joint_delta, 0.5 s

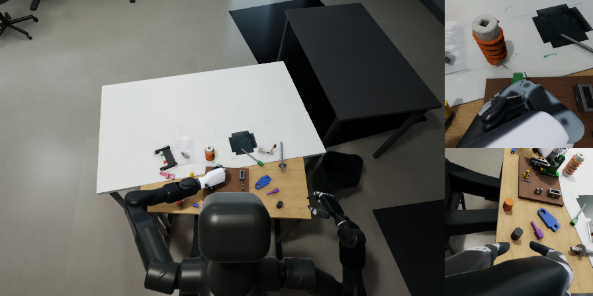R joints 10 -45 -37 -38 -3 20 51, 296 -349 197, 24 70 -67, 95 -5 29, 25, tips -22 106 164, -24 152 181, -27 98 112, -47 103 114, -64 103 107. L joints -63 40 -86 3 95 10 7, 520 40 77, 69 -4 -72, -8 -100 -2, 11, tips 47 115 157, 49 152 160, 42 111 103, 62 113 95, 77 117 89. Camera -90 27 1272, 52 -1 -85, -1 -100 0

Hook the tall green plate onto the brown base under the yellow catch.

R500500500500500500500505t500501500i500499500 L546497530492556497488489t500500500i500500500
